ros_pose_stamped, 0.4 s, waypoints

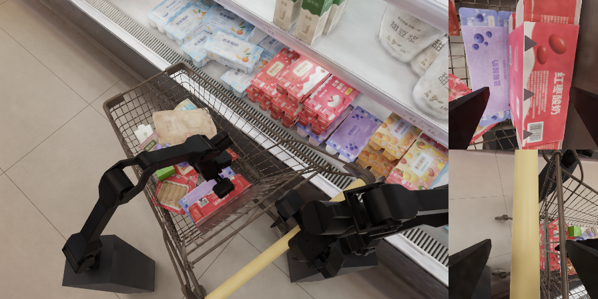R -28 -144 469, -6 57 -82, 80 52 30, 80. L 228 6 149, -18 -23 -96, -80 -53 28, 86. Camera -151 3 1206, 44 -3 -90, -6 -100 0
right_pose: {position: {x: -0.0277, y: -0.1444, z: 0.4692}, orientation: {x: -0.421, y: -0.856, z: -0.252, w: 0.160}}
right_gripper: {position: 0.0799}
left_pose: {position: {x: 0.2282, y: 0.0055, z: 0.1492}, orientation: {x: 0.873, y: -0.464, z: -0.027, w: 0.145}}
left_gripper: {position: 0.0857}

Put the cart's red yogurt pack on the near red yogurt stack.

right_pose: {position: {x: -0.0244, y: -0.1732, z: 0.5096}, orientation: {x: -0.421, y: -0.857, z: -0.251, w: 0.160}}
right_gripper: {position: 0.0802}
left_pose: {position: {x: 0.2281, y: 0.0054, z: 0.1492}, orientation: {x: 0.873, y: -0.465, z: -0.026, w: 0.145}}
left_gripper: {position: 0.0859}
